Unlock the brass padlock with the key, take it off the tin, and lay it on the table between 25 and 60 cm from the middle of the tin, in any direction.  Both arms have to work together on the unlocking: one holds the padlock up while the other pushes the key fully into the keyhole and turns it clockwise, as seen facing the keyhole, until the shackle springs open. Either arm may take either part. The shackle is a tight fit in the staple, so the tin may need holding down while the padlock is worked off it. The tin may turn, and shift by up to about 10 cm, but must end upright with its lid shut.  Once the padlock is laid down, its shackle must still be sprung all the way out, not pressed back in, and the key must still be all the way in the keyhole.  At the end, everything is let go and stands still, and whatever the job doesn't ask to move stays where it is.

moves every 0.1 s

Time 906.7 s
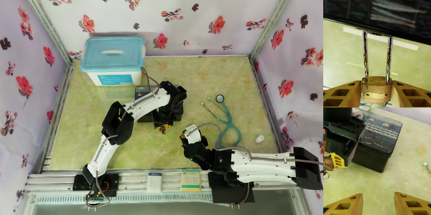C560 R529709340471545585590483540032 L500723348489597478596516521029

R527515497477495502500 L497506509509500510490
R520513502474494505500 L498507510511500510490
R509508504474492508500 L498507510512501510490
R499501505474489510500 L497507509513501509490
R491494506475486513500 L496508510513501509490
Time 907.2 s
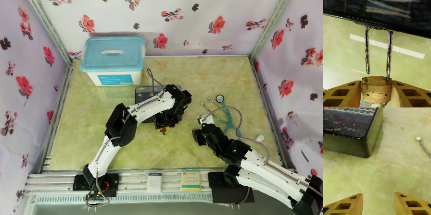C560 R542712346472565570594504534032 L500724348480597486595523520029

R488493506476485515500 L495508509514501509490
R487492506476485516500 L494509509514502509490
R487491506477485517500 L494511509513502509490
R487487508479486519500 L495510510514502508490
R488486509479486519500 L496509512514501507490
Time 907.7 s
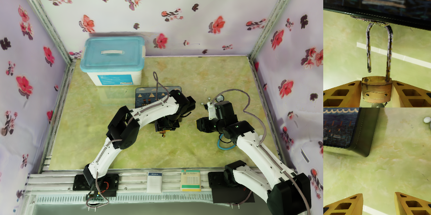C560 R546712353459579546591530529032 L500725346471596494594530518029

R489485509480487519500 L496510512515502507490
R488486510480488520500 L496509513515502506490
R488488510480489520500 L496509513515502506490
R481494513479490520500 L497508513514502505490
R474497517479491520500 L498508512513501505490
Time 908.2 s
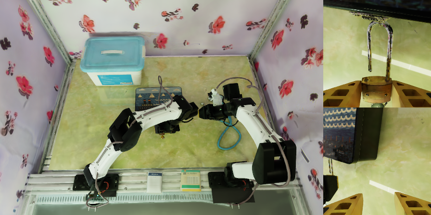C560 R546711362443579522582554519032 L499726345464593503592535517029

R466502520480492519500 L498508511512501504490
R465503520481493518500 L498507511511501504490
R467502517484495516500 L498508511511501503490
R468502511487496514500 L498507512510500503490
R468501505489497512500 L498507512509500502490
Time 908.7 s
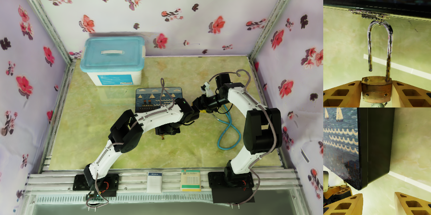C560 R539715371433574507574567511032 L499727345462592507592536516029

R470501503490497510500 L498506512508500502490
R474500505492497509500 L498506512508500502490
R477500506494498509500 L498507512508500502490
R479500505495498508500 L498507512509500502490
R479500504495497508500 L498506511508500502490
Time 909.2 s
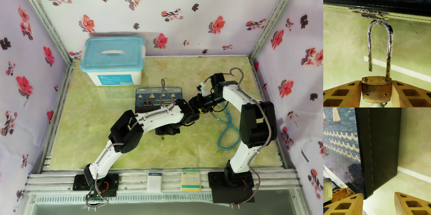C560 R534718372429571500571571504032 L498727345461591509591537517029

R479499505496497508500 L499505510506500501490
R479499505496497508500 L500504509504499500490
R481499503497497507500 L500504507503500500490
R483498503498497507500 L501503504
R485497502498497507500 L500502503
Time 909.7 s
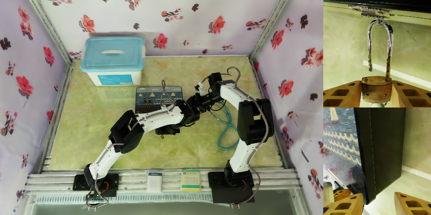C560 R532719374428569498569572502032 L499728347460591514591537519029

R485496502499497506500 L500502501
R486496501499497506500
R486496501499497506500
R488497500499497505500
R493498500499498504500
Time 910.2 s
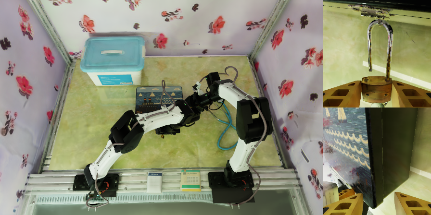C560 R528719374425566496566575502032 L499728347461591514591537519029

R497499500
hold
hold
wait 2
R498503500500501499500
R496504499
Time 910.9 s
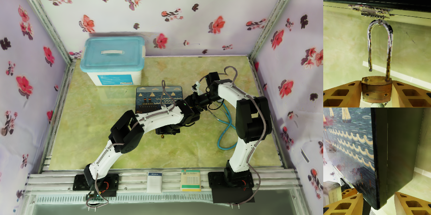C560 R527718374424565495565576502032 L499728347461591514591537519029

R493506498500503499500
R492509496500503499500
R494511495499503499500 L501500499
R497509496499503498500
R499507498 L503500500
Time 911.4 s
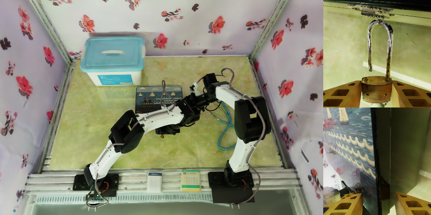C560 R525720375423564497564577501032 L498728348460590515591537519029

R498509497 L506500500
R497510495 L509500500
R496512494 L513500501499500498490
R496513494 L513500501500502497490
R495514493 L513500501500503496490
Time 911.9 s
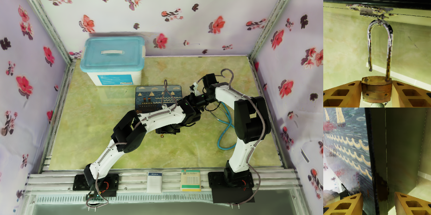C560 R524721376423564499564577500032 L498728348456589515589541519029

R495513492 L513500501500506496490
R496512492 L512500502500508496490
R496512491 L511500502500511496490
R497512490498499498500 L510500502500514497490
R497512489497499498500 L509499502500515496490
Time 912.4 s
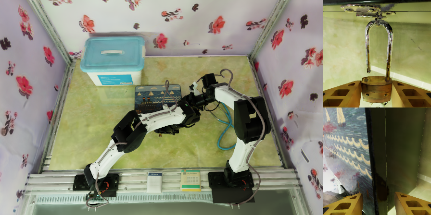C560 R524721377423564500564577502033 L496729349453586518588545512029

R498512488497499498500 L511498501499516495490
R499511488496499497500 L511496500499516494490
R499512488496499497500 L510496500498516495490
R499512488496499497500 L510495500498517496490
R499511488496499497500 L510495500498517497490
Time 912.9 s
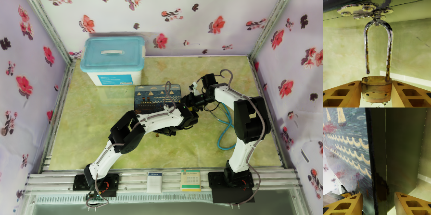C560 R523721377423563501563577502033 L493729350452585523587549498029

R500512488496499497500 L511495500499517497490
R500512488496499497500 L512495501499517498490
R500511489496499497500 L513495501499517498490
R500511489497499497500 L513495501499518498490
R501511489497499497500 L513494501499519499490
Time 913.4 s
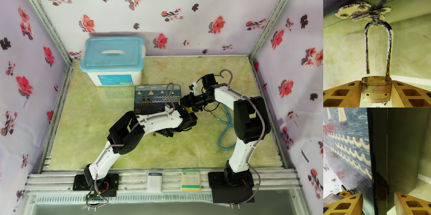C560 R523721377422563501563578502033 L491728351450581529582556487029

R501511489496499496500 L513494501499519499490
R501511490496499496500 L514493501499520499490
R501511490496499496500 L515493501499520500490
R501511490497499496500 L517493500500520501490
R501511490497499496500 L518493500500521501490
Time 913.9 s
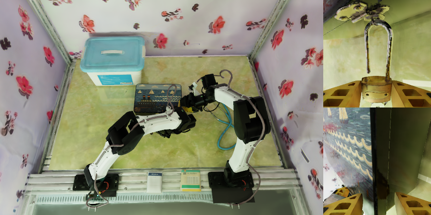C560 R523721377422562501562578502033 L488728352447577536575562477029

R501511490497499496500 L518492500500522502490
R501511490497499496500 L518492500500522502490
R501511490497499496500 L519492500500522502490
R501511490497499496500 L520492499500522503490
R501511490497499496500 L521492498500521502490
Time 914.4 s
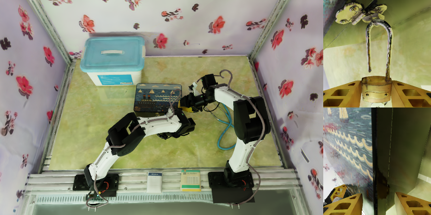C560 R523721377422562501562578502033 L486727354444570544564570469029

R501511490497499496500 L522493498500520501490
R501511490497499496500 L522494496499519500490
R501511490497499496500 L523495495499517498490
R502511490497499496500 L523496493498515497490
R502511490497499496500 L523496492497514496490
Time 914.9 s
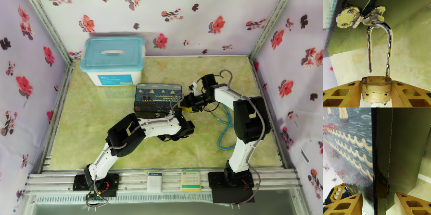C560 R523721377422562501562578502033 L485726355443565551554576464029

R501511490497499496500 L524496492497513496490
R501511490497499496500 L524496492496512496490
R502511490497499496500 L524496491496512495490
R501511490497499496500 L524496491496511495490
R501511490497499496500 L524497491496511495490
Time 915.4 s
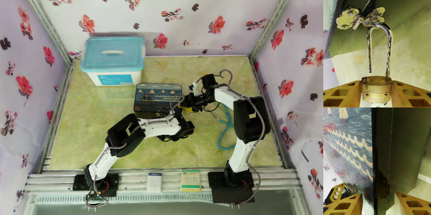C560 R523721377422562501562578502033 L485726355444564552553577463029

R501511490497499496500 L524497491496511495490
R501511490497499496500 L524497491496511494490
R501511490497499496500 L524497491496510494490
R501512489496499496500 L528495494499510492490
R501513487496499495500 L532493497502509490490
R500514486495498495500 L534491500503509488490
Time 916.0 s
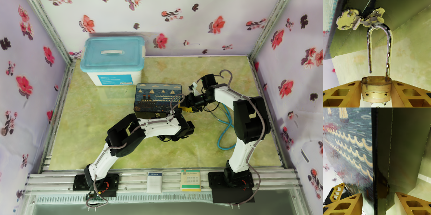C560 R523721377422562501562578502033 L485726355444564553552577463029

R500516484494498495500 L537489502505509487490
R500517483494498495500 L540488504507508485490
R499518482493498495500 L542486505508508484490
R499519480492497494500 L543484506509507483490
R499521479492497494500 L545483508510507482490
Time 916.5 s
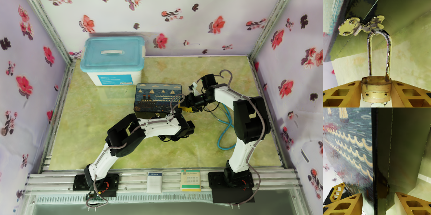C560 R523721377422562501562578502033 L486726356445564554553577464029

R499520479492497494500 L546482509511508482490
R499520479492497494500 L547482510511510482490
R499520479492497494500 L547481511512512482490
R499520479492497494500 L548480512513514483490
R499520479492497494500 L548479513514518484490
R499520479492497494500 L548478514515520484490
R499520479492497494500 L547477513515522485490
R499520479492497494500 L547475512514523486490
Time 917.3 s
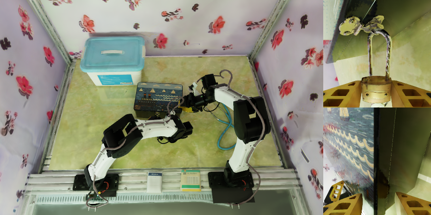C560 R523721377422562501562578502034 L485726358449561561549579463029

R499520479492497494500 L547474511514523488490
R499520479492497494500 L547473509514523489490
R499520479492497494500 L548472508514523489490
R498520479492497494500 L549472507514523489490
R498520479493497494500 L550471505513524488490
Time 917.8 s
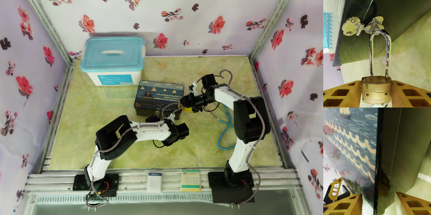C560 R523721376422563500563578501034 L484725361457554572539583461029

R498520479493497495500 L552471504513524487490
R499520480493496495500 L553471503512524487490
R499520480493496494500 L553471503511525486490
R498520480493496494500 L552472504510525485490
R498520480493496495500 L553471503510525483490
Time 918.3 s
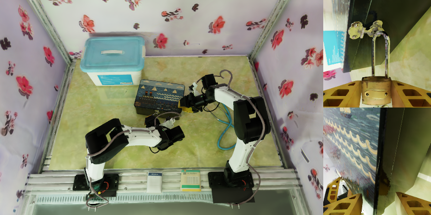C560 R523721376422563500563578500034 L484723362469546583526588461029

R499520480493496495500 L553470503509526483490
R498520480493496495500 L553469502509527483490
R498520480493496494500 L553469502509527483490
R498520480493496495500 L552468501508528483490
R499520480493496495500 L550470501507528485490
